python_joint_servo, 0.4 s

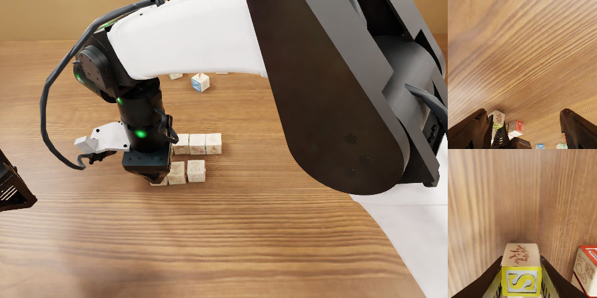R joints 52 137 112 -62 -2 -40, 289 125 27, -1 6 -100, 100 1 -1, 29. L joints 21 74 49 -61 13 -115, 215 292 110, 17 -19 -97, 70 71 -2, 62. Camera 10 9 442, 62 -1 -79, -2 -100 -1
right.servo_j([0.900, 2.399, 1.958, -1.086, -0.040, -0.694])
right.gripper.move(0.029)
left.servo_j([0.366, 1.296, 0.858, -1.057, 0.223, -2.006])
left.gripper.move(0.062)

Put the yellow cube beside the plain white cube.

right.servo_j([0.895, 2.399, 1.958, -1.086, -0.040, -0.706])
right.gripper.move(0.018)
